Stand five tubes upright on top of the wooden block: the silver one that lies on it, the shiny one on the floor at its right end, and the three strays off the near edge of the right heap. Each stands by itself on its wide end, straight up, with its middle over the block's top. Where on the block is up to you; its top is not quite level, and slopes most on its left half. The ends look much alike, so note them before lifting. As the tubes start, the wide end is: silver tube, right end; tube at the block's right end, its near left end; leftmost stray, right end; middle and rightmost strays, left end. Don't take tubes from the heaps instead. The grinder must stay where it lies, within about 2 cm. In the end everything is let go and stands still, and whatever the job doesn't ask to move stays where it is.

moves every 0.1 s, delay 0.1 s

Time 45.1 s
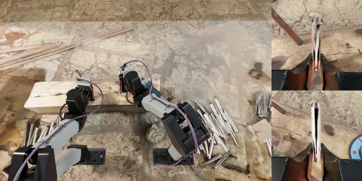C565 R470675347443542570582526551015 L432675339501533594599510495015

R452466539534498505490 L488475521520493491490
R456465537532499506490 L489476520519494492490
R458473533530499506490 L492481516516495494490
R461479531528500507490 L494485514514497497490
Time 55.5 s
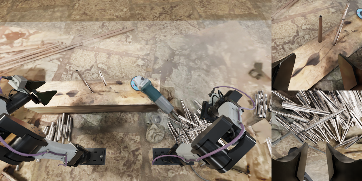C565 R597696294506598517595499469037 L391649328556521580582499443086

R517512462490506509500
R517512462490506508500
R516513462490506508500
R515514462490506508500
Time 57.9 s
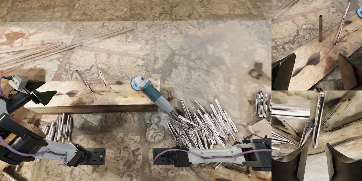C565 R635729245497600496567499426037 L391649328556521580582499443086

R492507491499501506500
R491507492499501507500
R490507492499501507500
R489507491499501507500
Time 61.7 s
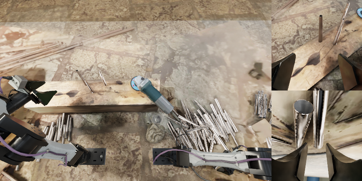C565 R620738234485599494561505421037 L391649328556521580582499443086

R509495500500500495500
R503499500
R498501501
hold
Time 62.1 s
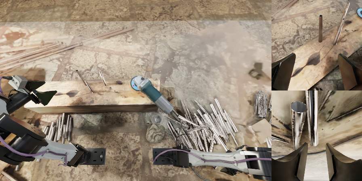C565 R622736234490599494561501421037 L391649328556521580582499443086

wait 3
R502503501
R503506502
R503508502
R503511502
R501513502
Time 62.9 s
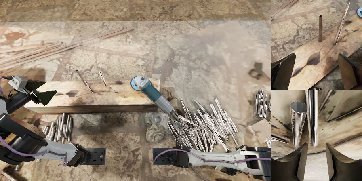C565 R623736234491599494561500421037 L391649328556521580582499443086

R500515502
R499517502
R497518502
R495519502
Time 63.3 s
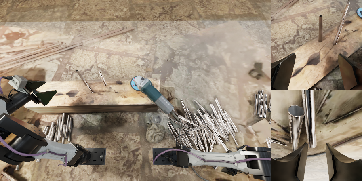C565 R624737234493600494561499421037 L391649328556521580582499443086

R495519502
R495518502
R495517502500500503500
R494516502500500503500
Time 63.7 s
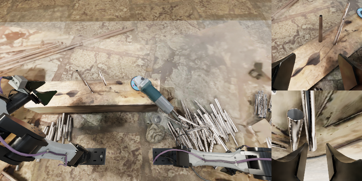C565 R624739234493600494561499421037 L391649328556521580582499443086

R494515502500500503500
R494514502500500504500
R493514502500500504500
R493514503501500504500
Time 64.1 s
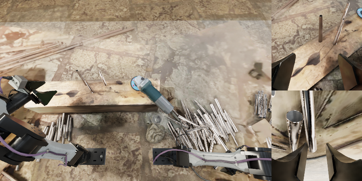C565 R624740234493600494561499421037 L391649328556521580582499443086

R495510502500500503500
R499505501
R501503500
R501503500
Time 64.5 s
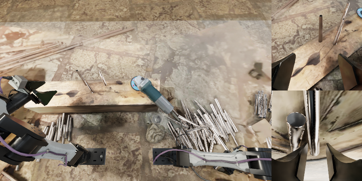C565 R622742234490599494561501421037 L391649328556521580582499443086

R501503500
R501503500
R501503500
R501502501
R501502500
R501503500
R501503501
R501502501
R501502500500500499464
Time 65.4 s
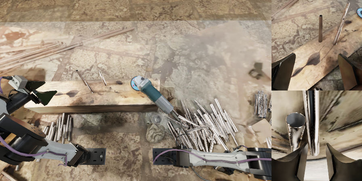C565 R622742234490599494561501421036 L391649328556521580582499443086

R501503500500500499464
R500503501501500500482
R499502501500500500483
R499502501500500500483
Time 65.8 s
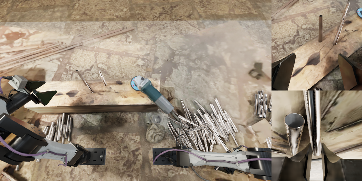C565 R623742234490599493561501421018 L391649328556521580582499443086

R497497500500500501490
R494492500501500503490
R498485498501500502490
R502478496500500500490
R494465499502503503490
R485451502504505505490
R471436506507509506490
R459428510509512505490
R455435514508509505490
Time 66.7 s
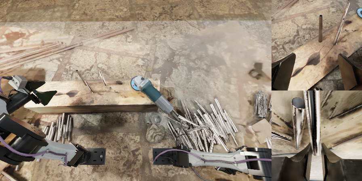C565 R619731234489599497557504418018 L391649328556521580582499443086

R459447518507505504490
R471464515505502504490
R479475510504502504490
R485481508503501504490
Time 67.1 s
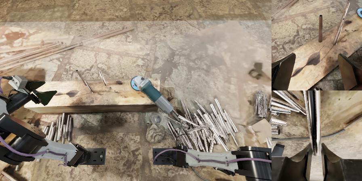C565 R612722236488599501554507416018 L391649328556521580582499443086

R487482507502501503490
R487483507502501503490
R487483506502501503490
R489484505502501503490
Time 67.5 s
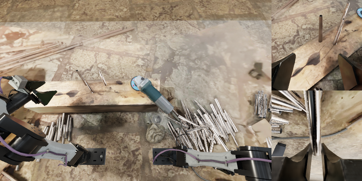C565 R610721237487599502553509416018 L391649328556521580582499443086

R493487503
R495493502
R496497501
hold
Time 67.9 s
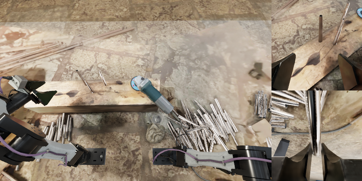C565 R609718238485599503552511416018 L391649328556521580582499443086

hold
hold
R502500500
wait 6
R493495510501498500490
R485489521503496502490
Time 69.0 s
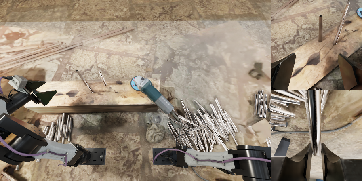C565 R608717239484599503553511416018 L391649328556521580582499443086

R477484530505493502490
R473482534506492503490
R470482533506493504490
R468483533505493504490
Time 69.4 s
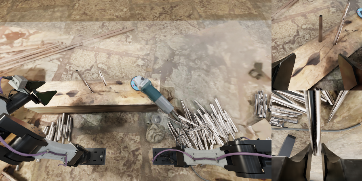C565 R602711249485599506561514422018 L391649328556521580582499443086

R468483532506493504490
R467484531506493504490
R467484530506493504490
R466484531506493504490
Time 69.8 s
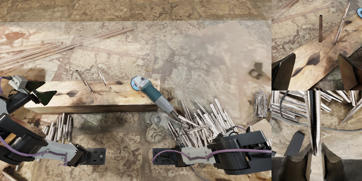C565 R594705259485598510569518430018 L391649328556521580582499443086

R466484530506493504490
R465484529506493503490
R464485529507494503490
R463485528507494503490
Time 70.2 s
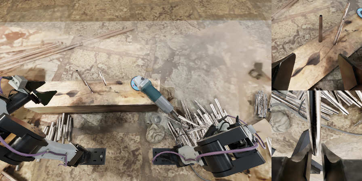C565 R585699269485598514577521440018 L391649328556521580582499443086

R464485528507494503490
R464485528508494503490
R464486528508494503490
R463486527508494503490
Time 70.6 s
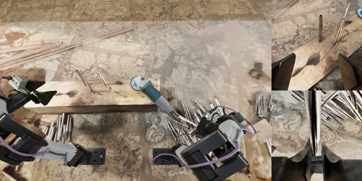C565 R576694278485597520583524449018 L391649328556521580582499443086

R463486527508493503490
R464487526509494503490
R464487526510494504490
R464487526510494504490
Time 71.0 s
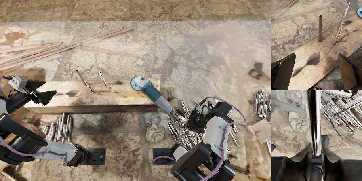C565 R563689287482594528589528463018 L391649328556521580582499443086

R464487527510493503490
R464487528511493503490
R465487530513493503490
R468487532514493503490
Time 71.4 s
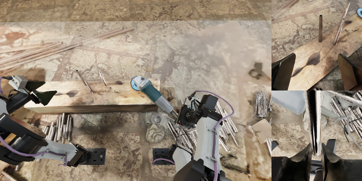C565 R552684292477592533592531475018 L391649328556521580582499443086

R469487536516493502490
R469488539517492502490
R469488541518492502490
R469488542518492502490
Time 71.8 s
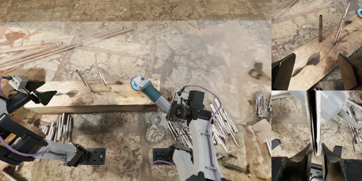C565 R539681299470587539593535492018 L391649328556521580582499443086

R467487544519492503490
R467487544520493503490
R466489545520493503490
R465490546520493503490
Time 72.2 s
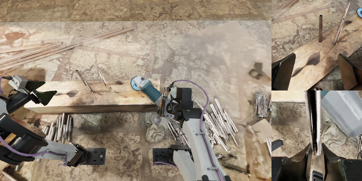C565 R528679305463582545592538506018 L391649328556521580582499443086

R466491546519494502490
R466492547520495502490
R465492548521496502490
R464491548522496502490
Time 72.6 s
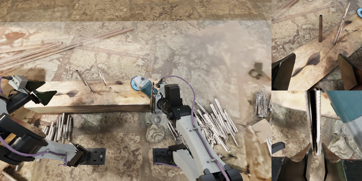C565 R514678312454574549589539523018 L391649328556521580582499443086

R462490548522496503490
R461489548523497503490
R461488548524497504490
R459487548525497504490
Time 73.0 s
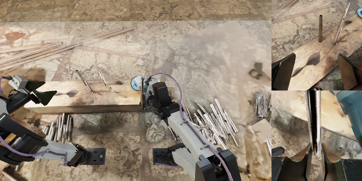C565 R502679318448568552585538536018 L391649328556521580582499443086

R458486548525498505490
R457485547525498505490
R456483547526498506490
R454479548528498507490
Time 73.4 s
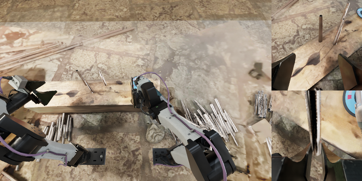C565 R490682323444562555582534546018 L391649328556521580582499443086

R452475550530498508490
R450472550531498509490
R449469551533498510490
R449469549533498510490
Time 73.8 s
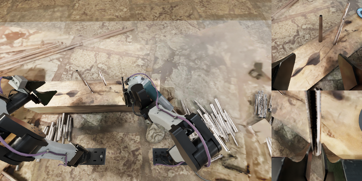C565 R477685328438552559578529556018 L391649328556521580582499443086

R449469546534498510490
R449468544535498511490
R451467542534499511490
R452467539534499512490
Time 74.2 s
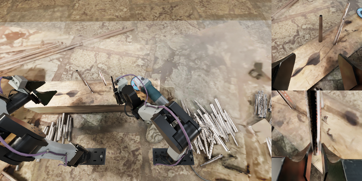C565 R463687334432539562572520566018 L391649328556521580582499443086

R452468537534499513490
R462480530528500512490
R474490524522501509490
R484494520517503508490
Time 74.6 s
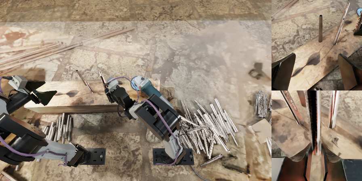C565 R451690338427527563568512573018 L391649328556521580582499443086

R487493519515503507490
R488491518514503507490
R489490517513503507490
R491487516512503507490
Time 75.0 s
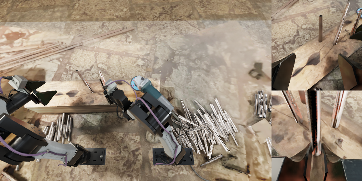C565 R449694339427525564567511573018 L391649328556521580582499443086

R493487516512503507490
R495489515512503507490
R495491515511503506490
R496493514510503506490
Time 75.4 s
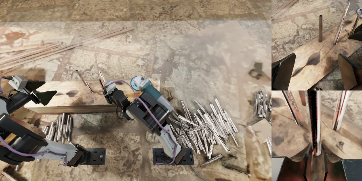C565 R448694339426522564567510574018 L391649328556521580582499443086

R497494513509503505490
R497496512509503505490
R498499512508503504490
R498501511508503503490
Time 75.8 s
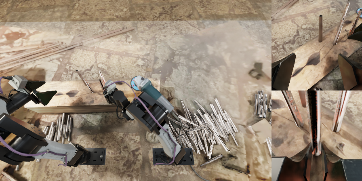C565 R447694340426520564567510574018 L391649328556521580582499443086

R499501511507503503490
R499501510507503502490
R499501510506503502490
R500501510506503502490
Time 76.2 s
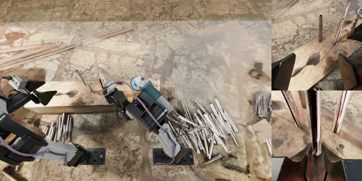C565 R447694340426519564567510574018 L391649328556521580582499443086

R500501510506503502490
R500501510506503502490
R501501508505503502490
R502501506504503501490
R502501504502502500490
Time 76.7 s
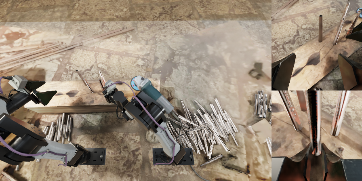C565 R446694342426514566568508573018 L391649328556521580582499443086

R502501503
R502501501
hold
hold
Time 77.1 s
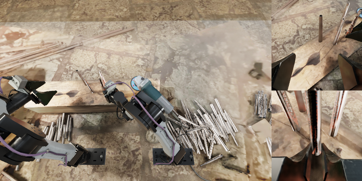C565 R447694343427514567568507573018 L391649328556521580582499443086

hold
R500503500
R500505500
R500504500500500500531
R501504499500500500531
R500503499499500500525
hold
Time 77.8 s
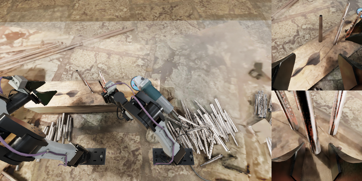C565 R447695343428514568569507572047 L391649328556521580582499443086

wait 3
R511496490497500499500
R522493480494500496500
R527492476492500495500
R533487480489503495500
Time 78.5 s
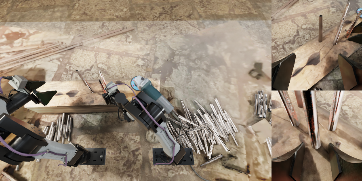C565 R450695340428517567569507572048 L391649328556521580582499443086

R535482486489504496500
R540478489488506497500
R544475492488508498500
R544476491488508498500
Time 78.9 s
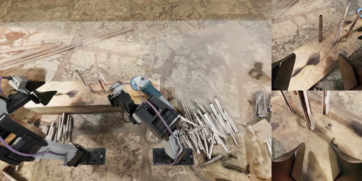C565 R463691335434530568573510567048 L391649328556521580582499443086

R544481489488507498500
R545485487488507498500
R545487485487507498500
R543487483487507499500
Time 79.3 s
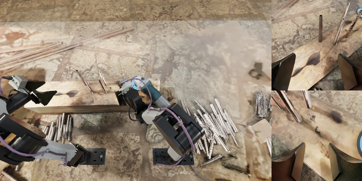C565 R477685333442540571580513558048 L391649328556521580582499443086

R543486482488507500500
R543488481489507500500
R543490479488506500500
R542491479489506501500
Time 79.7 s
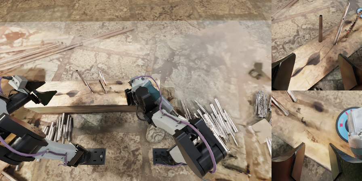C565 R492680331451547574586515548048 L391649328556521580582499443086

R542492478489506501500
R540494477489506502500
R540496476489506502500
R540497476490506502500
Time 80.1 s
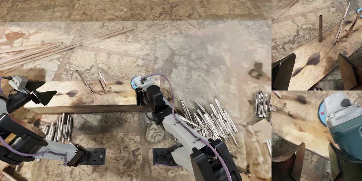C565 R506676329460552575591518537048 L391649328556521580582499443086

R539498475491506502500
R538499475491506502500
R538501475491506502500
R538502476492506501500
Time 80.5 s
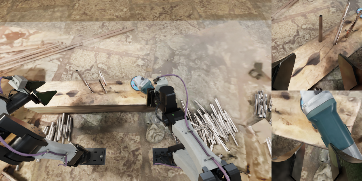C565 R519674325468557576595520525048 L391649328556521580582499443086

R537503475492506501500
R536503475493506501500
R535505475494506501500
R534506475494506501500
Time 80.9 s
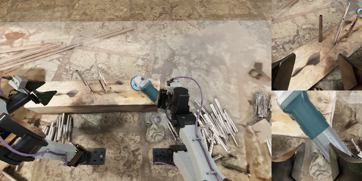C565 R537675320481563575598520508048 L391649328556521580582499443086

R531507476494506501500
R531509476494506501500
R530510475495506501500
R529510476496507501500
